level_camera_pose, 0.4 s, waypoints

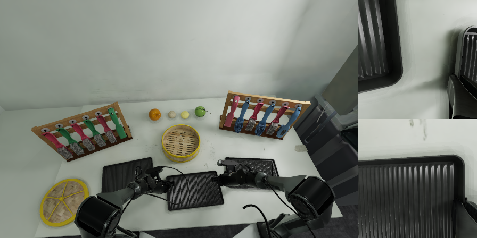R 183 911 314, -32 91 26, 95 31 8, 3. L -81 911 281, 33 92 23, 93 -36 10, 3. Camera 926, -2 79 62, 100 2 0
R546728328468591526595531508003 L480728320533592523593464510003

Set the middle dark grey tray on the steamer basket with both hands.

R543707339468591526595531509000 L477707331533591524593464510000
